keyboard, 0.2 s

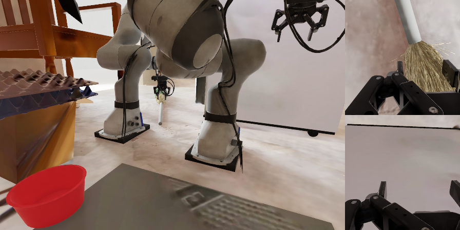R 430 -70 687, 20 88 42, -91 0 42, 87. L -87 289 1427, -3 99 -14, -96 0 27, 58. Camera 333, 0 29 96, 100 0 0

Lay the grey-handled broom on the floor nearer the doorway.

L> s19 q6 x1
